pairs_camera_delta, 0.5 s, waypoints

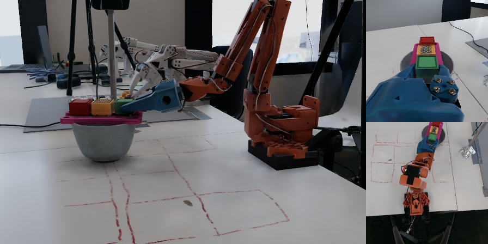R -92 -27 673, -97 23 6, 1 -22 98, 31. Camera 233, 0 -97 -25

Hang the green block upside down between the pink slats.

position x=+9 y=-5 z=-5 rotation rx=-0.1 ry=-0.5 rz=+0.1 grip=+12
